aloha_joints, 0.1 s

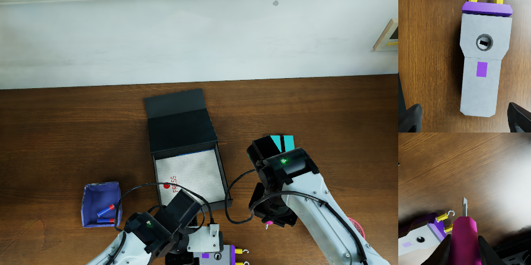R joints 19 92 77 -81 0 46, 245 -170 160, -10 -4 -99, -45 -89 8, 21. L joints -43 85 54 -43 13 44, 198 16 100, 2 -34 -94, -100 -3 -2, 67. Camera 60 -7 941, 47 0 -88, -3 -100 -1
[-0.748, 1.488, 0.943, -0.755, 0.222, 0.769, 0.65, 0.325, 1.607, 1.340, -1.420, 0.007, 0.803, 0.20]

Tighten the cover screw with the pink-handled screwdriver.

[-0.805, 1.563, 0.882, -0.652, 0.237, 0.774, 0.64, 0.098, 1.658, 1.512, -1.440, 0.017, 0.113, 0.08]
